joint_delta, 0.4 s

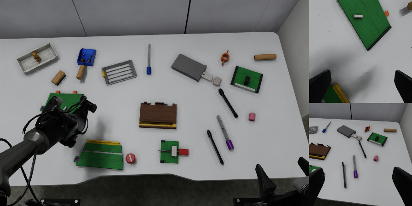R joints 5 0 -31 2 63 -5, 103 -291 258, 87 15 -46, 16 -99 -3, 100. L joints -17 86 -36 22 27 -91, 284 246 75, 40 3 -92, 78 -53 32, 100. Camera 9 2 853, 40 0 -92, -1 -100 -1

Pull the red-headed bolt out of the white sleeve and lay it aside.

L446528458374640419500
